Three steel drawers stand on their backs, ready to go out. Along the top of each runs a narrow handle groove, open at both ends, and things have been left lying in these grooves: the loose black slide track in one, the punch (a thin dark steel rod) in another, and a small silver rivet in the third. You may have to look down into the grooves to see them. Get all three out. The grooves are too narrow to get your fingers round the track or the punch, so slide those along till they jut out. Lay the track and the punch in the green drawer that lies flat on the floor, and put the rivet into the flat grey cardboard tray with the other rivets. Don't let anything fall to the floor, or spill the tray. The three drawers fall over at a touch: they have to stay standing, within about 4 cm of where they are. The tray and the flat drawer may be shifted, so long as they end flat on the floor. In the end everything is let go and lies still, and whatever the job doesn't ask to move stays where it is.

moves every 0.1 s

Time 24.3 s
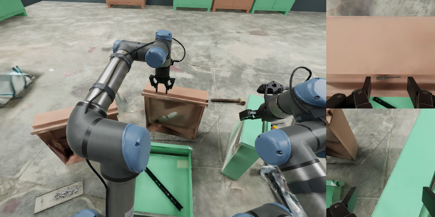C545 R601631358503588548600498496087 L503645419500600500597500477052

L500502499
L500501499
hold
L500501499
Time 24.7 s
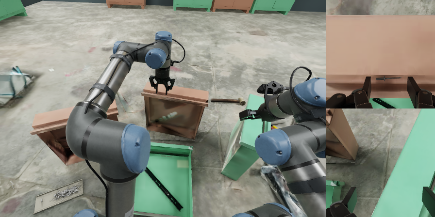C545 R601631358503588548600498496087 L503646419500600500597500477052

L500501499
L500502499
L500501499
L500501500
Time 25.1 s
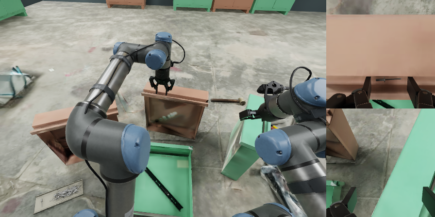C545 R601631358503588548600498496087 L503647419500600500597500477052

L500501499
L500502499
L500502499
L500501500
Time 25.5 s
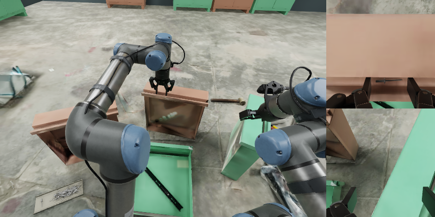C545 R601631358503588548600498496087 L503648419500600500597500477052

L500501500
L500502499
L500502499
L500502499
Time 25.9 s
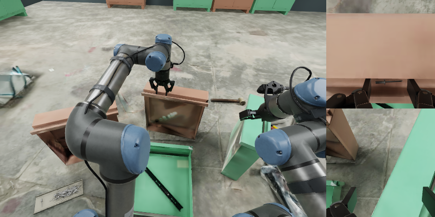C545 R601631358503588548600498496087 L503649419500600499597500477052

L500501500
L500502499
L500501499
L500502499
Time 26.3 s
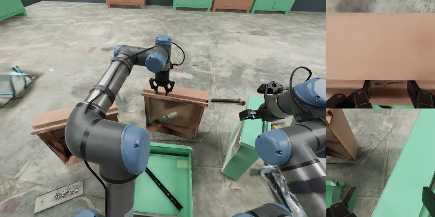C545 R601631358503588548600498496087 L503650419500600499597500477052

L500501500
L500502500
hold
L500502499
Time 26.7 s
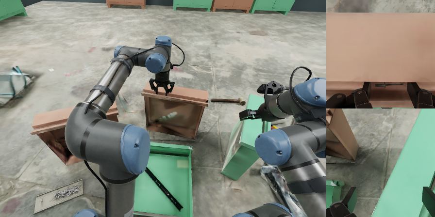C545 R601631358503588548600498496087 L503651419500600500597500477052

L500501499
L500502499
L500502499
L500500500
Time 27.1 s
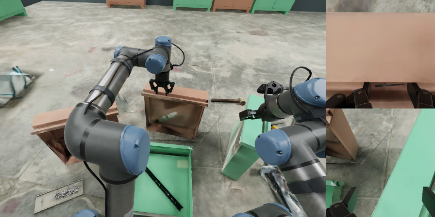C545 R601631358503588548600498496087 L503651419500600500597500477052

hold
L500499500
hold
hold
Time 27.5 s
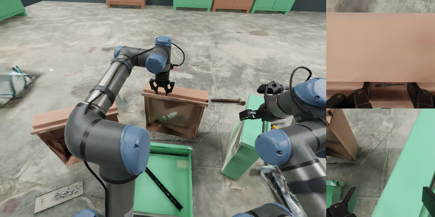C545 R601631358503588548600498496087 L503651419500600500597500477052

L500499500500500500460
L500497500500501500460
L500497500500501500460
L500499500500501500464
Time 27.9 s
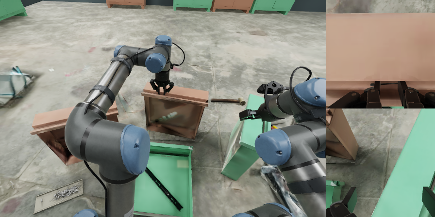C545 R601631358503588548600498496087 L503650419500600500597500477026

L500493500500500500474
L500485500500500500474
L500468500500500500474
L500457500
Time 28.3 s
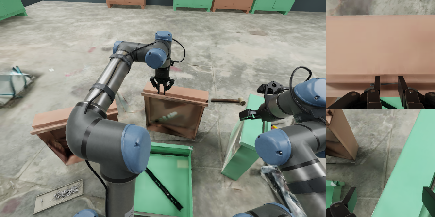C545 R601631358503588548600498496087 L503643419500600500597500476026

L500467500
L500487500
hold
hold
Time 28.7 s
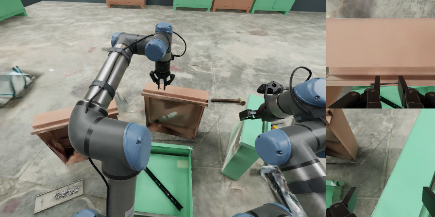C545 R601631358503588548600498496087 L503638419500600500597500477026

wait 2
L494499500500498500490
L477497500500495500490
L452493500500489500490
L427490498501483500490
L406488493501478500490
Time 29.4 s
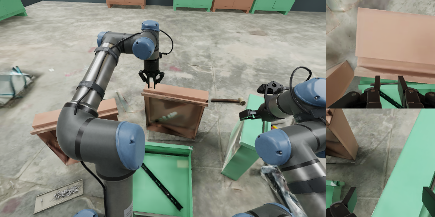C545 R601631358503588548600498496087 L489636420500600500599500488026

L389488483500474500490
L378489471500470500490
L372491458500466500490
L373494444501463500490
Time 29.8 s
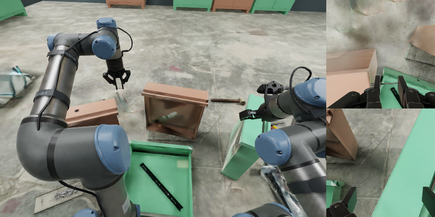C545 R601631358503588548600498496087 L440632410500600500596500529026

L378497430500462500490
L388502418500461500490
L401507409500460500490
L416511404500460500490
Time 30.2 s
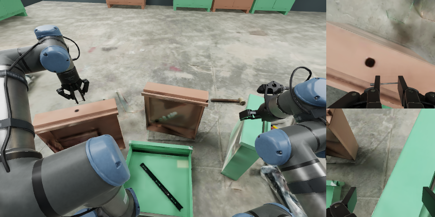C545 R601631358503588548600498496087 L400634381500600500570500571026

L432515402500460500490
L448518405500462500490
L462522411500464501490
L474523420500467501490
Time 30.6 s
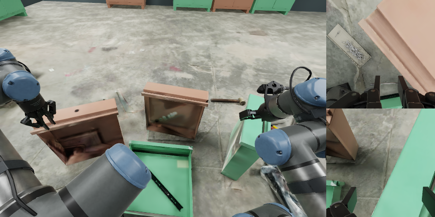C545 R601631358503588548600498496087 L380641348500600499530500595026

L483523430500470500490
L491521441501474500490
L496519454501479500490
L499515467500485500490
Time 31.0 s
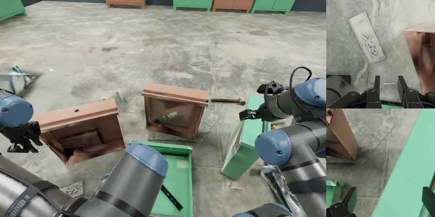C545 R601631358503588548600498496087 L376648328500600500499500600026

L499509480500491500490
L500503491500496500490
L500501498
hold
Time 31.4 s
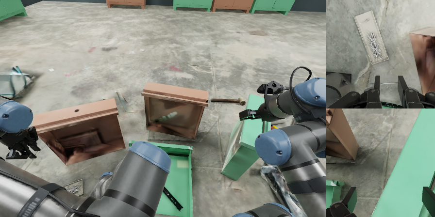C545 R601631358503588548600498496087 L376650324500600500493500600026

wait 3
L498502500
L490511500500499500490
L480525499500497500490
L470541498500495500490
L464553495500494500490
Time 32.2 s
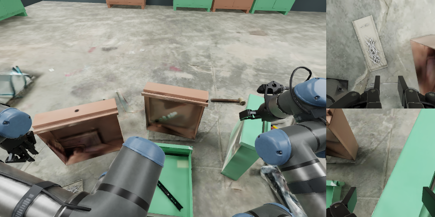C545 R601631358503588548600498496087 L370657325500600500490500600026

L461564492500493500490
L462572488500493500490
L467578485500492500490
L473581481500491499490
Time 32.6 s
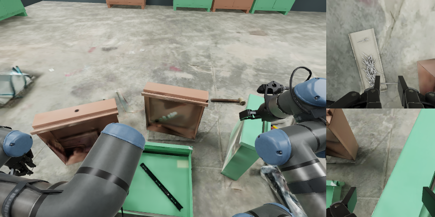C545 R601631358503588548600498496087 L355686321500600500480500598026

L480582478500491499490
L488580476500491499490
L497576476500492500490
L504568477500492500490
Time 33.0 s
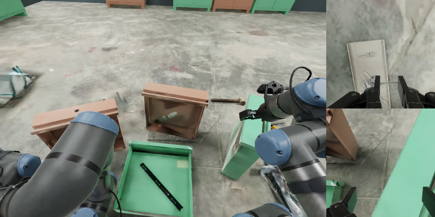C545 R601631358503588548600498496087 L350714313500600500470500595026

L510559479500493500490
L512550481500493500490
L513539485500494500490
L511529488500495500490
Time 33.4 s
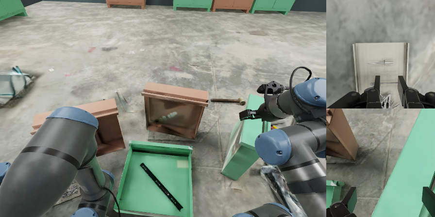C545 R601631358503588548600498496087 L354731306500600500462500593026

L508517493
L504508497
L502502499
hold
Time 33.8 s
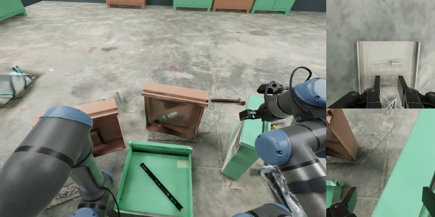C545 R601631358503588548600498496087 L355734305500600500461500592026

hold
hold
L500500500500500500522
L500500500500500500522
L500500500500500500522
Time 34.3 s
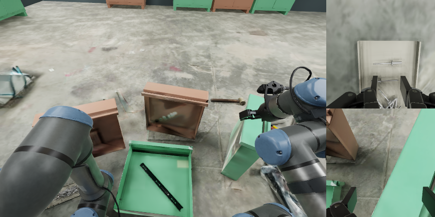C545 R601631358503588548600498496087 L356734305500600500461500592039

L500500500500500500515
hold
hold
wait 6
L500483500
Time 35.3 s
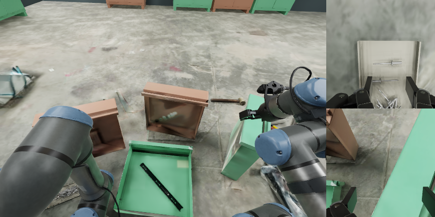C545 R601631358503588548600498496087 L356734305500600500461500592048

L500466500
L499449500
L499447500
L499445500
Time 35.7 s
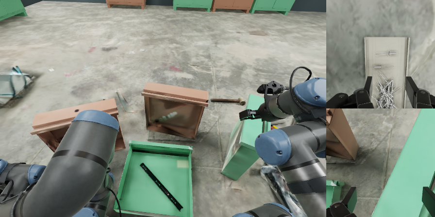C545 R601631358503588548600498496087 L356717305500600500461500592048

L499444500
L500444500
L500443500
L500444500
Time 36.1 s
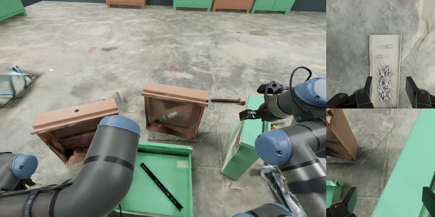C545 R601631358503588548600498496087 L356697305500600500461500592048

L499443500
L499444500
L499443500
L500464499
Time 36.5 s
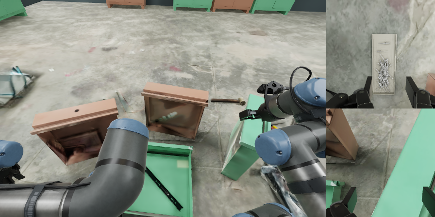C545 R601631358503588548600498496087 L355677305500600500461499592048

L500484499
hold
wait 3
R502500502499498498500
R504499504497495496500
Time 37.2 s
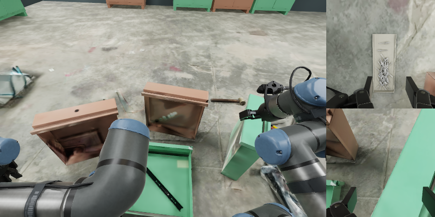C545 R601631358504588547600497498087 L356675305500600500461500592048

R507499507496492494500
R509499509494490494500
R511500511493488493500
R513500513492486492500
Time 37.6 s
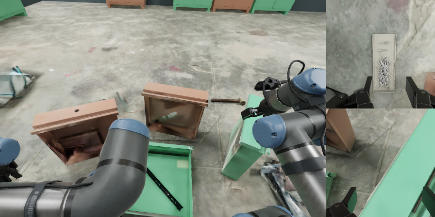C545 R605631362505591541599489511087 L356675305500600500461500592048

R515501515491485491500
R517502516490483491500
R519503517490482492500
R521504517489480493500
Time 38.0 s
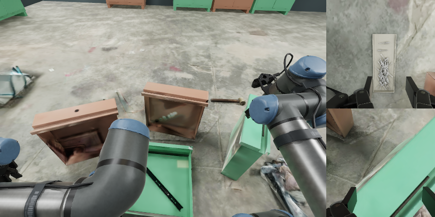C545 R611632367507595530592482534087 L356675305500600500461500592048

R523505518489480494500
R525506518488479495500
R526508518489479496500
R527510517489479497500
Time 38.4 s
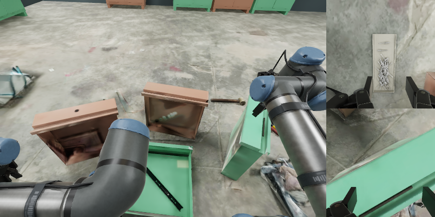C545 R621634373507598518579484559087 L356675305500600500461500592048

R527511516490480498500
R527511514490481500500
R526511513491483501500
R525511511492484501500
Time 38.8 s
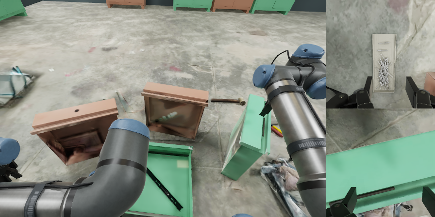C545 R630638378504600508563492577087 L356675305500600500461500592048

R522511510493486501500
R520509508494487502500
R516508507495490502500
R512506504497492502500
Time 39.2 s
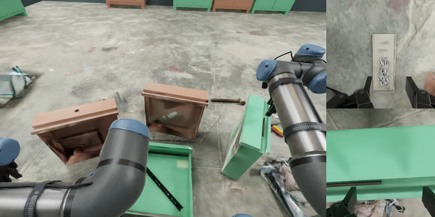C545 R637641381501600501550499586087 L356675305500600500461500592048

R507504503498495501500
R504502501
hold
hold
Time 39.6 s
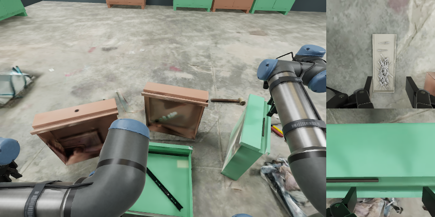C545 R639642381500600500547500588087 L356675305500600500461500592048

hold
hold
R500502500500500500460
R500503500500500500460
R500505500500500500460
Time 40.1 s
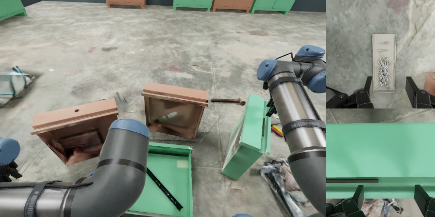C545 R639643381500600500547500588062 L356675305500600500461500592048

R499504500500500500460
R499504499500500500460
R499503499500500500460
R500503499501500500465
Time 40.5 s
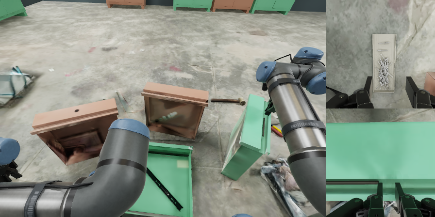C545 R639644381500600499547501588013 L356675305500600500461500592048

R500503500501500500481
R499504500501500500493
R499504500
R499505499
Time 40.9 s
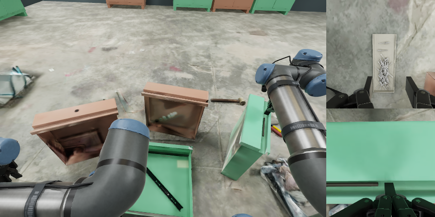C545 R639646381500600500547500588000 L356675305500600500461500592048

R499504499
R499507499
R500508500
R498508497
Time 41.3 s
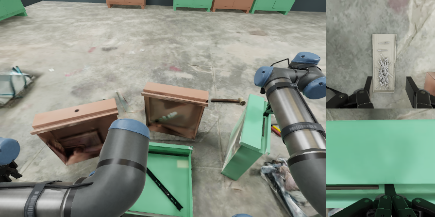C545 R639649381500600500547500588000 L356675305500600500461500592048

R497505495
R494502490
R493500488
R492499485
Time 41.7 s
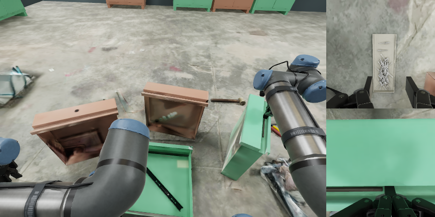C545 R637650378500600500547500588000 L356675305500600500461500592048

R492499485
R492499485
R492499486
R492499485
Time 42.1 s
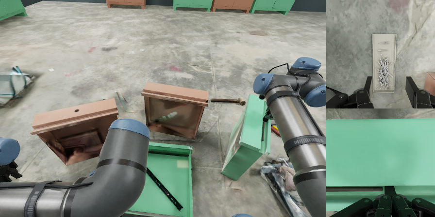C545 R634650372500600500547500588000 L356675305500600500461500592048

R492499485
R492499485
R492499485
R492499485
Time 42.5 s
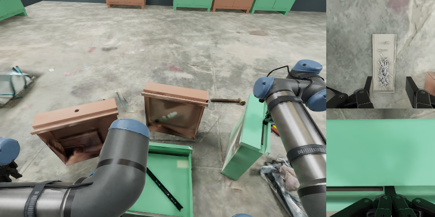C545 R631650367500600500547500588000 L356675305500600500461500592048

R492500485
R493500485
R492500485
R492499485
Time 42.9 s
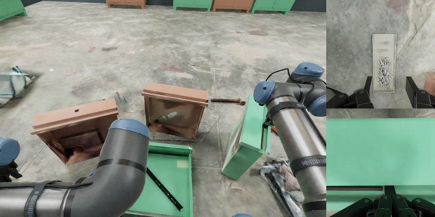C545 R628650362500600500547500588000 L356675305500600500461500592048

R492499485
R493499485
R492499485
R492500485
